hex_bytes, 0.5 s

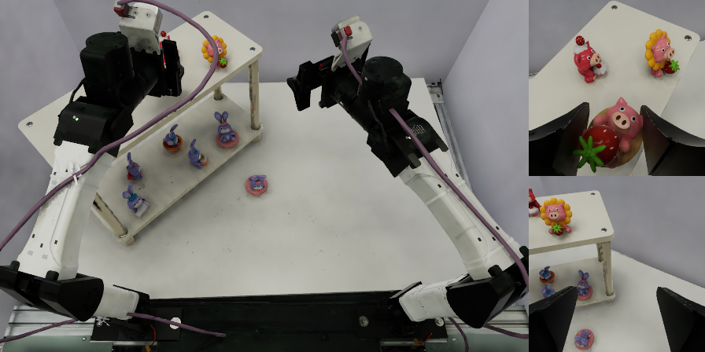R 90 534 550, -50 9 86, 86 -1 51, 82. L -194 534 568, 22 25 94, 97 1 -23, 54. Camera 952, 0 86 51, 100 0 0

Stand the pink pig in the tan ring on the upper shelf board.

80080080080080080000072180D8E97F98057F4D67
